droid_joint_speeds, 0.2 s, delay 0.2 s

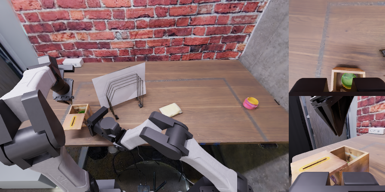R joints 63 148 91 57 5 8, 310 347 43, 52 85 1, 85 -52 -14, 0. L joints 23 100 86 -46 3 17, 367 411 141, 48 15 -87, 11 -99 -11, 9. Camera -73 53 630, 70 -1 -72, -2 -100 -1

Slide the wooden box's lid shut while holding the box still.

[0.00, 0.00, 0.00, 0.00, 0.00, 0.00, 1.00, 0.46, -0.51, -0.96, 0.90, 0.76, 0.24, 0.92]
